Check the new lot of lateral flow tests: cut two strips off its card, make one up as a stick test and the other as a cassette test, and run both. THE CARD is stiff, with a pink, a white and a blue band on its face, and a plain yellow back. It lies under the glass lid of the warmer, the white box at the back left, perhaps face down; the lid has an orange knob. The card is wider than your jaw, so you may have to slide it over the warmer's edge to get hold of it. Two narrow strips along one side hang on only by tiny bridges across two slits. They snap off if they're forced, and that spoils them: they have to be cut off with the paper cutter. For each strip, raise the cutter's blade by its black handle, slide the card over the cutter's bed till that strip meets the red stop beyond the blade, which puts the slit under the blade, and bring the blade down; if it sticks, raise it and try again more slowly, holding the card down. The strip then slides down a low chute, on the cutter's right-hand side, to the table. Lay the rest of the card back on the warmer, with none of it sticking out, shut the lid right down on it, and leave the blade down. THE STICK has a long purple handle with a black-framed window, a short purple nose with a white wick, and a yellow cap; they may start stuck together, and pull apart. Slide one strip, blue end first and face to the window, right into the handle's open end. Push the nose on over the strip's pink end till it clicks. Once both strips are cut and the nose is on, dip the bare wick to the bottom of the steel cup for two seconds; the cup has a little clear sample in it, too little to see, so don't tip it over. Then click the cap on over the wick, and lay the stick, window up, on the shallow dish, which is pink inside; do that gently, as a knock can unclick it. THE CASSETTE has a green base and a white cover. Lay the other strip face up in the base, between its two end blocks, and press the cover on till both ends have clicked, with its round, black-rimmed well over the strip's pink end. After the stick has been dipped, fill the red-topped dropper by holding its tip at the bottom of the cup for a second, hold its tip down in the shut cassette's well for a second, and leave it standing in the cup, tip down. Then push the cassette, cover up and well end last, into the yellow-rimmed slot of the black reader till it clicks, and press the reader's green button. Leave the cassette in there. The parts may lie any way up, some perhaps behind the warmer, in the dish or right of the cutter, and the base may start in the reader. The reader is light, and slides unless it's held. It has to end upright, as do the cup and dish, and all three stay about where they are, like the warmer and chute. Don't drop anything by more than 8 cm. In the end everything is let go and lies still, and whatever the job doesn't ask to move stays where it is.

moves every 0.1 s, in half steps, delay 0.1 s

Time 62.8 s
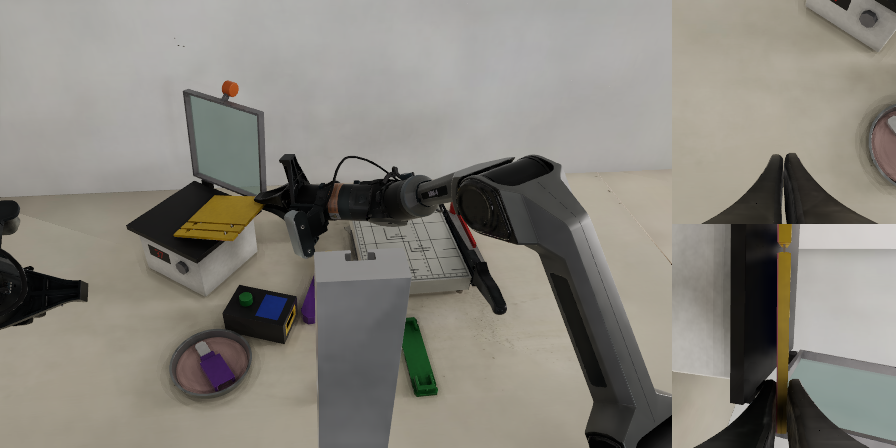C539 R469629427410523536479403509005 L415614353494582557599500511000

R502504500500500500504
hold
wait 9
R504490496
R507476495
R505440486487504515500
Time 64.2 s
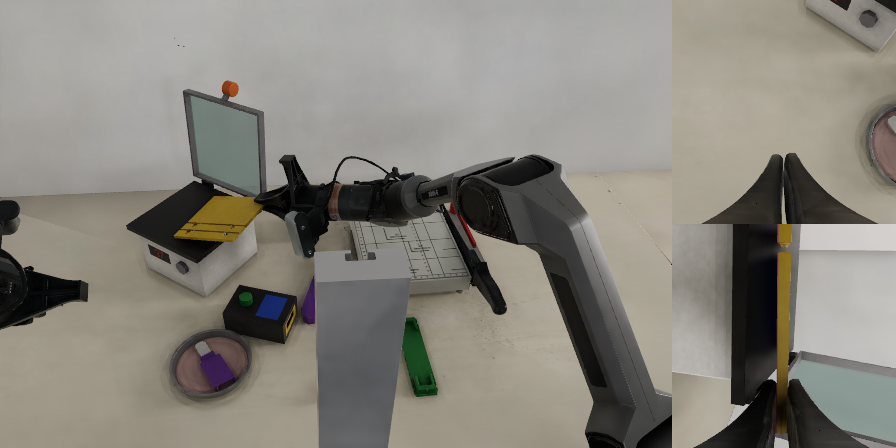C539 R469629427409523536479403509005 L415614353494582557599500511000

R504404480475508528500
R496386478462512547500
R490380481452516560500
R489388483446516565500
R493394485444516567500
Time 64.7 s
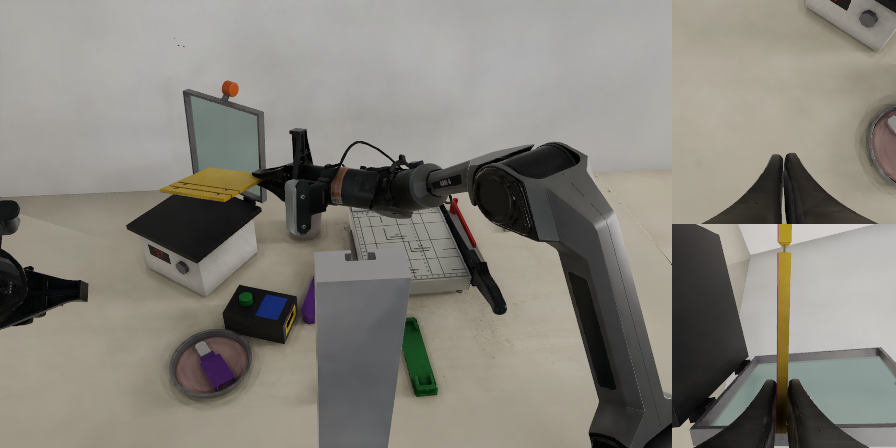C539 R469613424409510540503405530005 L415614353494582557599500511000

R505398492444518567500
R512402497446518567500
R522410504446518567500
R529418509446520567500
R537430513446520567500
